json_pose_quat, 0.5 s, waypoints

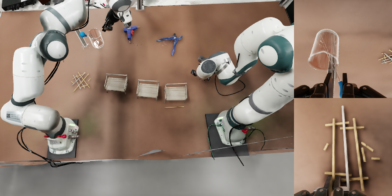R 322 -379 16, 29 -16 -94, -48 -88 0, 8. L 592 243 222, -2 62 -78, -100 -2 1, 20. Camera -224 12 1145, 34 -2 -94, -5 -100 0
{"right": {"position": [0.322, -0.379, 0.016], "rotation": [0.043, 0.954, -0.245, 0.165], "gripper": 0.008}, "left": {"position": [0.592, 0.243, 0.222], "rotation": [0.227, -0.675, 0.661, 0.239], "gripper": 0.020}}

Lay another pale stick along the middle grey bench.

{"right": {"position": [0.322, -0.377, 0.060], "rotation": [0.041, 0.956, -0.240, 0.166], "gripper": 0.000}, "left": {"position": [0.518, 0.123, 0.218], "rotation": [0.119, -0.564, 0.813, 0.083]}}
